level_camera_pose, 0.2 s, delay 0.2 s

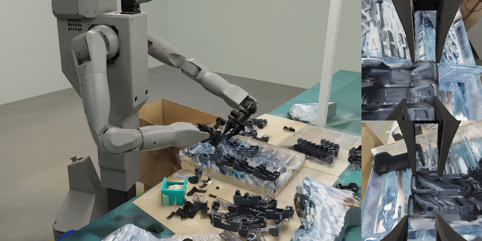R 187 797 1904, 42 49 76, 74 30 -60, 26. L 235 791 1949, -65 57 -51, -74 -30 60, 26. Camera 909, 0 34 94, 100 0 0
R547699726542549576574530440026 L559698737435557449426470560026

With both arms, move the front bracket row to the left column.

R547700726542548577574530440000 L559698737436557448426471560000
